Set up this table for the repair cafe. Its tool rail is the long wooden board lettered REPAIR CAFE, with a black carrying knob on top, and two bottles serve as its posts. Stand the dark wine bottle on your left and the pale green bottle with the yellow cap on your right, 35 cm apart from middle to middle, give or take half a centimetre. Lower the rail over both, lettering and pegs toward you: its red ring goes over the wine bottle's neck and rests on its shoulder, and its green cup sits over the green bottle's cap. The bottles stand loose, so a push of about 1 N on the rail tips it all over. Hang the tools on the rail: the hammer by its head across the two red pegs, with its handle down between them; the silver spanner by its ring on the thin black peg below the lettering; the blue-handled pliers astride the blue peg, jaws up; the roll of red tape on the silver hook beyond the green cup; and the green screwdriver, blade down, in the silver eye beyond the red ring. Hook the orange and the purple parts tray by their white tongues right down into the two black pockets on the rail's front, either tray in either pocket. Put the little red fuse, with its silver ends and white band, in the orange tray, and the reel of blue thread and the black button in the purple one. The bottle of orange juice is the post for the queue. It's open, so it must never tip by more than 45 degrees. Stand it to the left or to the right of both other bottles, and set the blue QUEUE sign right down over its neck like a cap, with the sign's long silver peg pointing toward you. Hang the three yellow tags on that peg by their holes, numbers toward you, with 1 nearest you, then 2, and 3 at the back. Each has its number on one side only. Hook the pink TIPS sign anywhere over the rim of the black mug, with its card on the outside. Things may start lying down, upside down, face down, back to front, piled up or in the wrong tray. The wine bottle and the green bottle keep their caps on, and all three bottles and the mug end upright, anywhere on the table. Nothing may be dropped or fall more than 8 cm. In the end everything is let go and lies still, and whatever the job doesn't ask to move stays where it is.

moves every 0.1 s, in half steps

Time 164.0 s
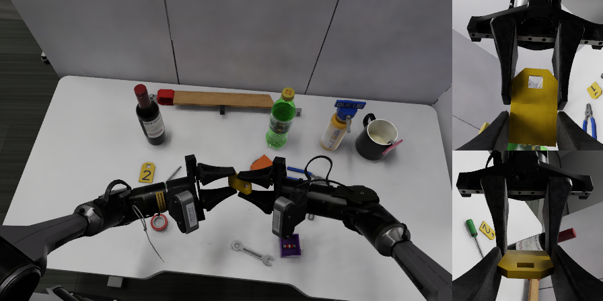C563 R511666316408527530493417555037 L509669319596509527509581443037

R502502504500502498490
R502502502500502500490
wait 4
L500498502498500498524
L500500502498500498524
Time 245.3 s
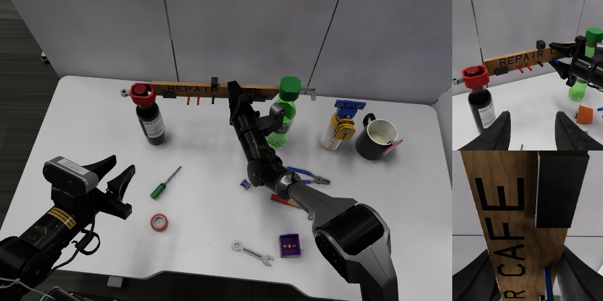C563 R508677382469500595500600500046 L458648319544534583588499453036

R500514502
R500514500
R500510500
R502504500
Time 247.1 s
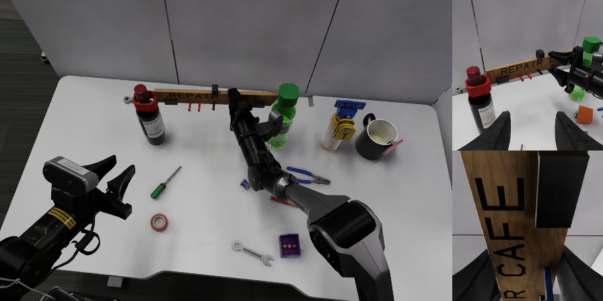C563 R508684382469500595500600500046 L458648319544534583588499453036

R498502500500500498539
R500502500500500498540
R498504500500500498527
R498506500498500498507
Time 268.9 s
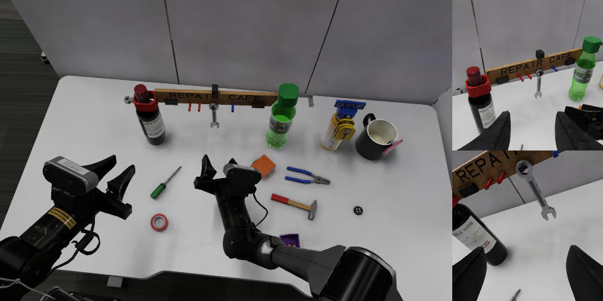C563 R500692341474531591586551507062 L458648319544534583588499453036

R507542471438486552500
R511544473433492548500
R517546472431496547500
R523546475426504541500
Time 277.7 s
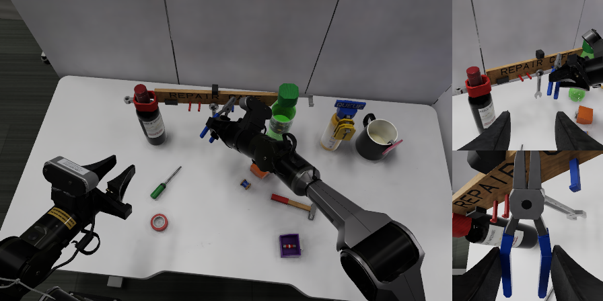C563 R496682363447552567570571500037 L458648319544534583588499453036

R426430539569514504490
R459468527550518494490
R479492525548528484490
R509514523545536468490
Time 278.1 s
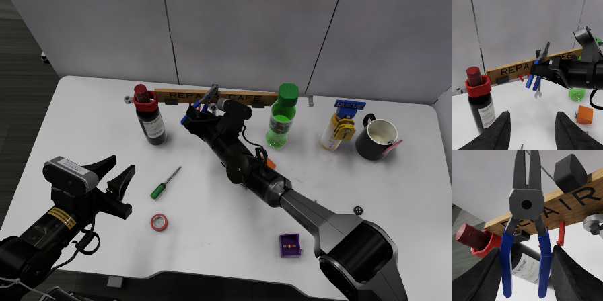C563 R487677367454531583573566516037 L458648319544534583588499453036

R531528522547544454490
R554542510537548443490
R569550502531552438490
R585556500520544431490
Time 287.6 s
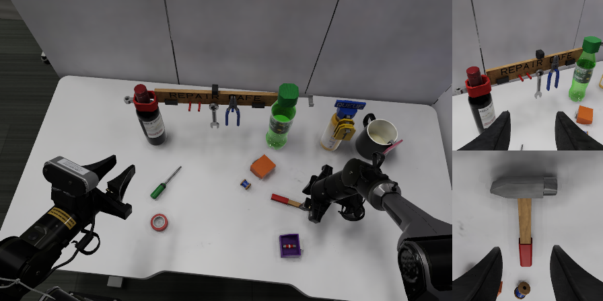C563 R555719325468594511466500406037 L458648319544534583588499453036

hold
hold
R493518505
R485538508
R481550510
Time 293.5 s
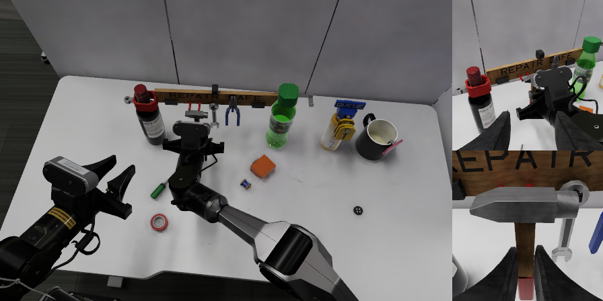C563 R486695368504539592600503495012 L458648319544534583588499453036

R484500516505492489490
R495500507503496494490
R497498504
R497500504
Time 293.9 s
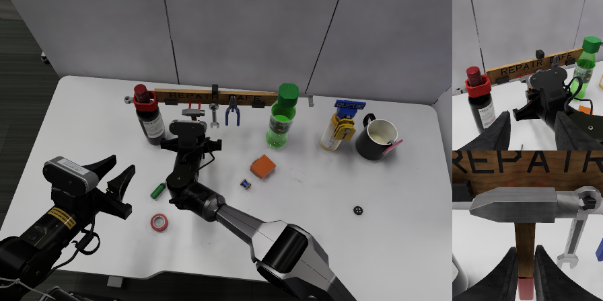C563 R484695369503537593600501496012 L458648319544534583588499453036

R497500504
hold
hold
hold
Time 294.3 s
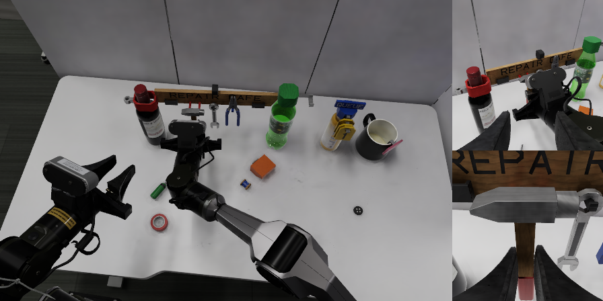C563 R484695370503537593600499497012 L458648319544534583588499453036

hold
hold
R500500504
R501500506498500502490
R501500510
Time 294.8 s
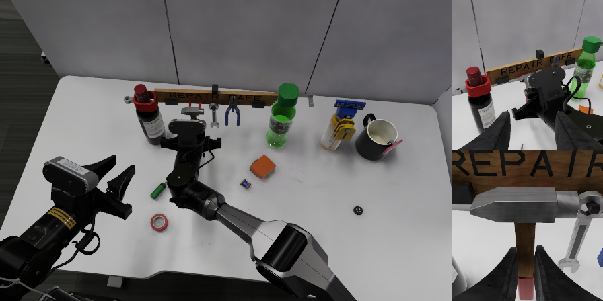C563 R484695370503536593600499498012 L458648319544534583588499453036

R501502510496500502490
R501504506
R500506500
R498506500
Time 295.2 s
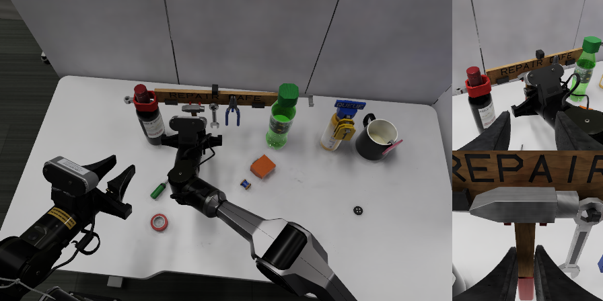C563 R485695372502537593600499498012 L458648319544534583588499453036

R498504502
R498504504
R501502506
R501502506
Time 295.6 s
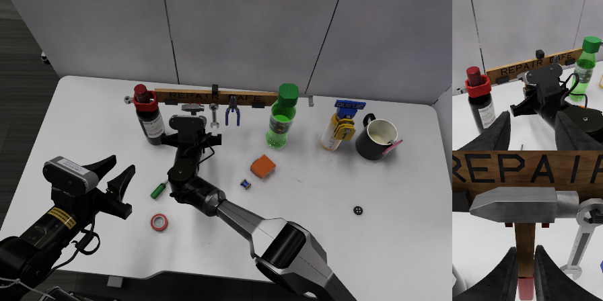C563 R484695373502538593600500498012 L458648319544534583588499453036

R501502506
R501502506
R501502506
R500502504
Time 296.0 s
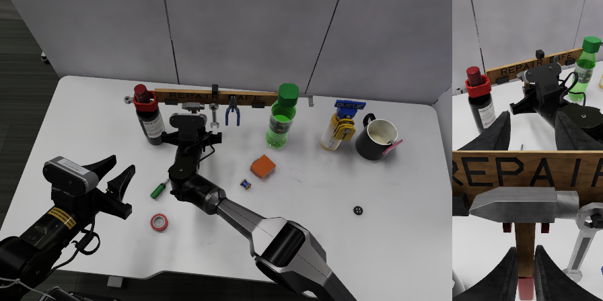C563 R484695374502538593600500497012 L458648319544534583588499453036

hold
hold
hold
hold
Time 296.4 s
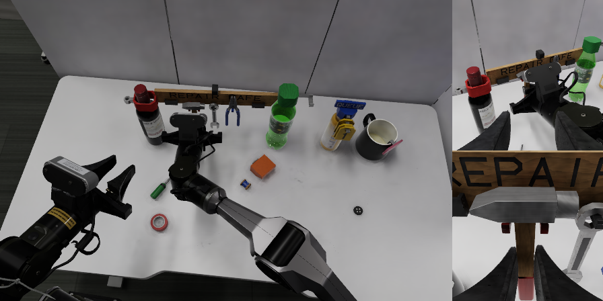C563 R485695374502538592600500497012 L458648319544534583588499453036

hold
hold
hold
R499502506
R500500514
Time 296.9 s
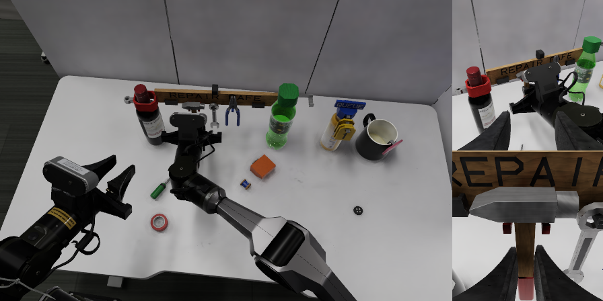C563 R484695374502538592600500497012 L458648319544534583588499453036

R502502518
R502502520
R502502514
R501500506
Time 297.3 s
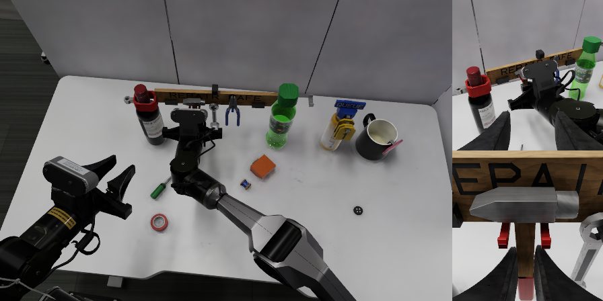C563 R485696377503538592600500497012 L458648319544534583588499453036

R500508500
R500514498
R500512500
R500510500
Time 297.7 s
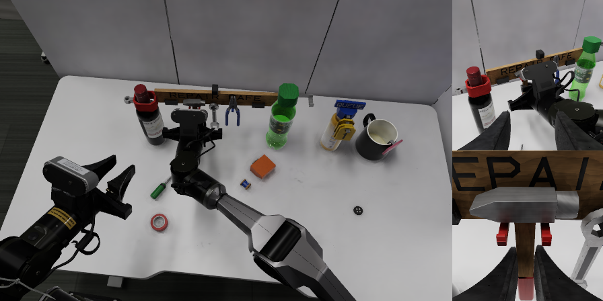C563 R485697377503539592600500497012 L458648319544534583588499453036

R500508500502498498516
R500504498502498498516
R502504498502500498511
R502502498
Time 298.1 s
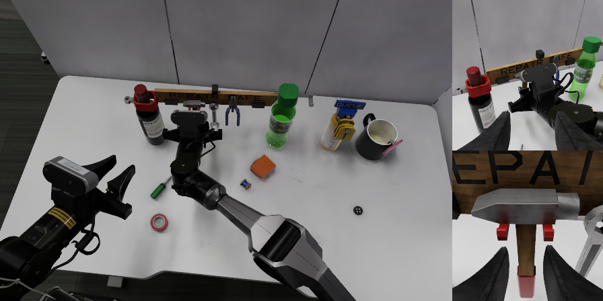C563 R485698377502538593600499498026 L458648319544534583588499453036

hold
hold
R497492478
R497486462
R497482458
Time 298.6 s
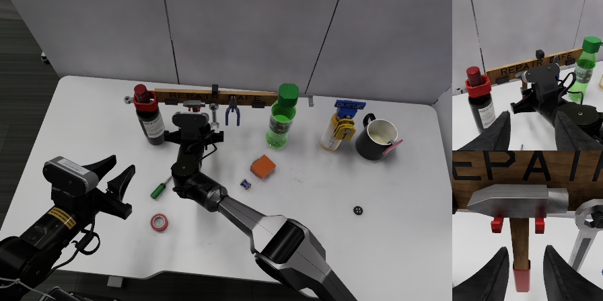C563 R485697375502538592600499498026 L458648319544534583588499453036

R493480459
R495484462
R500488470
R503490475
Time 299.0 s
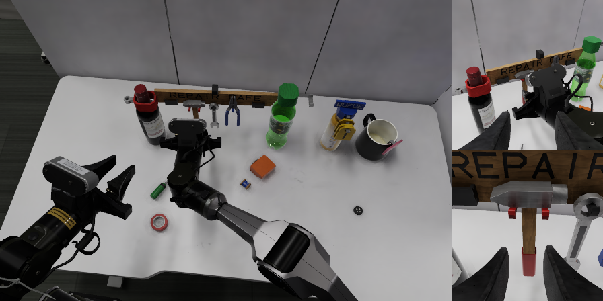C563 R484694370501538593600500499026 L458648319544534583588499453036

R503492477
R504492479
R504492479
R504492479
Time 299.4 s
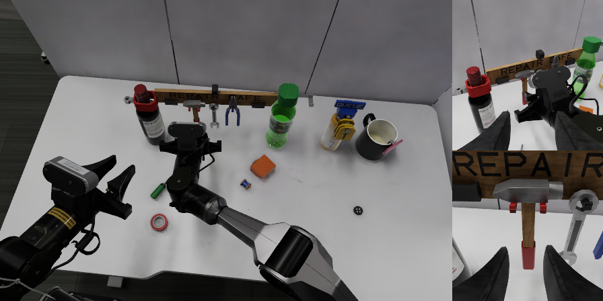C563 R484693366501538593600500499026 L458648319544534583588499453036

R504494483
R503494490
R503496494
R503498496
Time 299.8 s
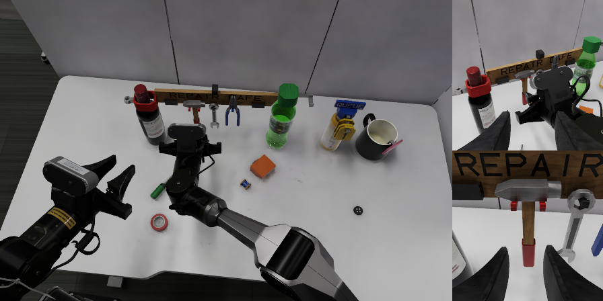C563 R484692365501538593600500499026 L458648319544534583588499453036

R503498496
R503498496
R502498498
hold
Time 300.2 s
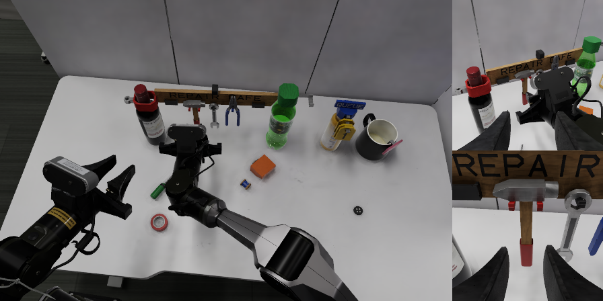C563 R484692365503537593600499497026 L458648319544534583588499453036

hold
hold
hold
R513482476496500500500 L476498505501490506500
R527462454494500499500 L453494510499480510500
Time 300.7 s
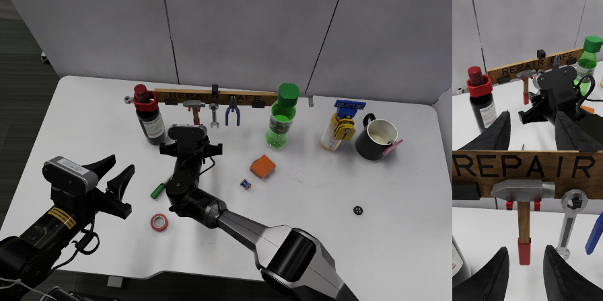C563 R486691363503538592600499497026 L456648319542534584589501455036

R556442443488500497500 L433504532500468516505
R578430444484500498500 L424514552502462520505
R597434450479500496500 L428536571505464526500
R603440451477498495500 L436550584506470530500
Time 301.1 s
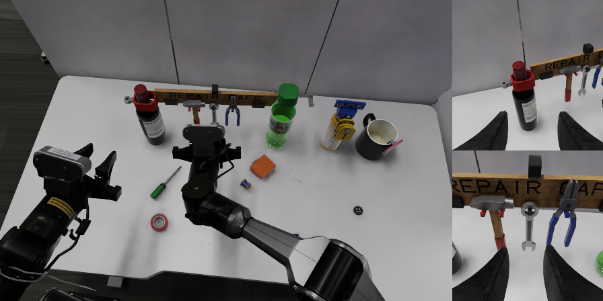C563 R497677353503545589600498497026 L445651328521537591595513473040

R609450455477496497500 L459580579499484528500
R609458453478492499500 L480600571491498527500
R607464449478488501500 L502618550482510520500
R604466445478486503500 L512628533476516517500
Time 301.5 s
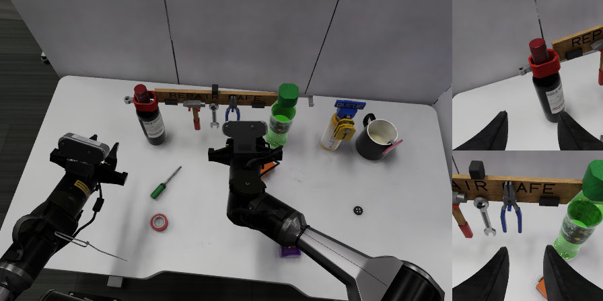C563 R517667344502555583600497499026 L442668339513545588592527472040

R601470439482484504500 L520634512469520510500
R599474434485482506500 L520636498465520506500
R594476428491480509500 L520630481462520503500
R590476425493478511500 L519624472458520499500
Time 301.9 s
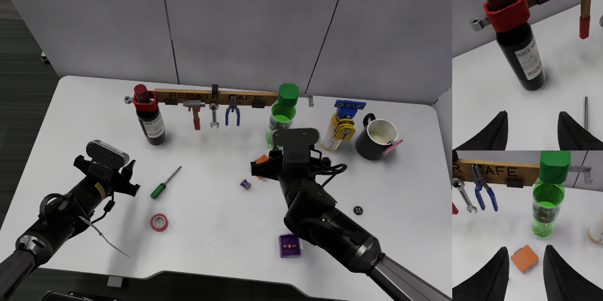C563 R535661332494562578600501507026 L446689339521561576587523457040

R585474419501476512500 L519620461455518497500
R581472418508474513500 L521620453453518496500
R576470416520476514500 L522618449455516493500
R572466415530478515500 L522608451459512491500
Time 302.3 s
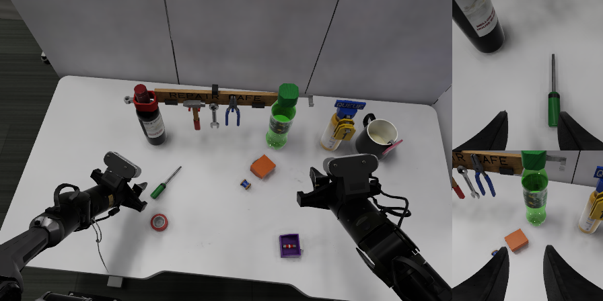C563 R551656317481557580598507519026 L450708333530577556582509443040

R565462424540484511500 L520588465471508493500
R559456434545490509500 L518570482481506494500
R549460454545496503500 L509542491492502497500
R541462469540502501500 L503522494
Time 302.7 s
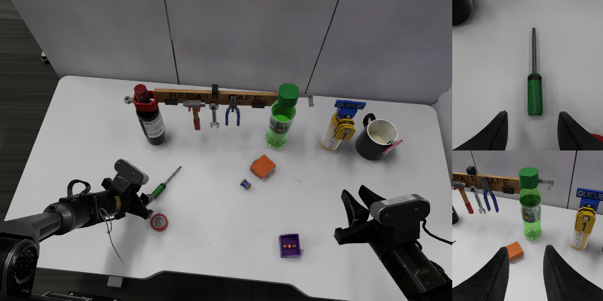C563 R562649305474538589597506525026 L452718331534582547580501440040

R525472487528502501500 L501510494
R510484499516502500500 L501506492
R502490504508500501500 L501506490
R501492506506500503500 L499506490
